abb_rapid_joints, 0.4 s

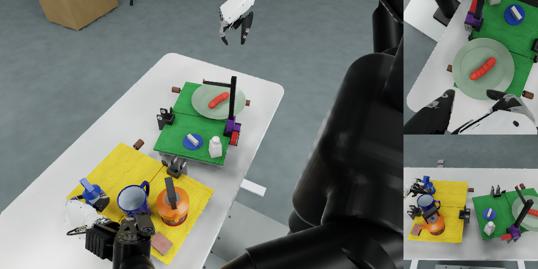R joints 107 -69 -12 80 -93 36 36, 405 -290 249, -14 21 -97, 83 56 0, 39, tips -17 115 200, -17 170 214, -29 117 165, -49 121 160, -70 124 156. L joints -70 42 20 -76 18 30 -1, 532 260 47, 50 -71 -50, 82 58 0, 34, tips 19 103 206, 21 167 209, 30 114 157, 51 119 153, 72 124 149. Camera 112 398 697, 33 -55 -77, -86 -51 0
T_ROB_R: MoveAbsJ [107.0,-69.1,-12.4,80.5,-92.9,35.8,36.4], vmax, fine, tool0;
T_ROB_R: g_MoveTo 39.2;
T_ROB_R: Set_thumb [-16.8,114.8,200.3];
T_ROB_R: Set_index [-17.0,170.2,214.3];
T_ROB_R: Set_middle [-28.6,117.0,164.6];
T_ROB_R: Set_ring [-49.4,121.1,159.9];
T_ROB_R: Set_little [-69.8,124.2,155.5];
T_ROB_L: MoveAbsJ [-69.9,42.0,20.3,-75.7,17.8,29.8,-0.8], vmax, fine, tool0;
T_ROB_L: g_MoveTo 33.5;
T_ROB_L: Set_thumb [19.4,102.9,206.3];
T_ROB_L: Set_index [21.1,167.1,209.3];
T_ROB_L: Set_middle [30.1,114.2,157.4];
T_ROB_L: Set_ring [51.0,119.1,153.1];
T_ROB_L: Set_little [71.7,124.4,148.6];

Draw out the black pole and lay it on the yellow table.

T_ROB_R: g_MoveTo 44.0;
T_ROB_R: Set_thumb [-16.8,115.6,200.0];
T_ROB_R: Set_index [-17.0,170.1,214.3];
T_ROB_L: MoveAbsJ [-69.6,41.8,20.3,-75.4,17.8,29.8,-1.0], vmax, fine, tool0;
T_ROB_L: g_MoveTo 64.8;
T_ROB_L: Set_thumb [18.5,92.4,206.1];
T_ROB_L: Set_index [19.6,177.8,207.7];
